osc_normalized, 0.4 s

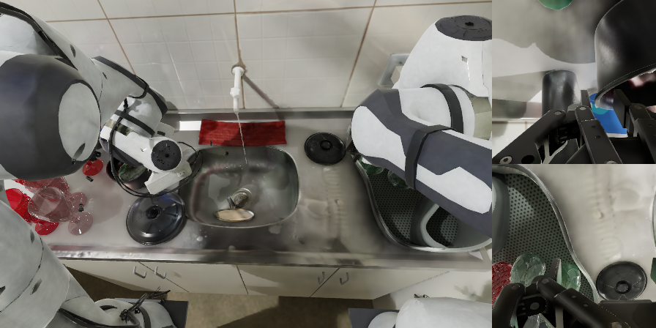R 352 -249 381, 9 -2 -100, 25 97 0, 88. L 505 406 215, 50 55 -67, -66 74 11, 29. Camera 2 -1 914, 55 8 -83, 4 -100 -7

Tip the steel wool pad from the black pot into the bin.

[0.000, 0.000, 0.000, 0.000, 0.000, 0.000, -1.00, -0.001, 0.003, -0.042, 0.004, -0.012, 0.005, 0.99]
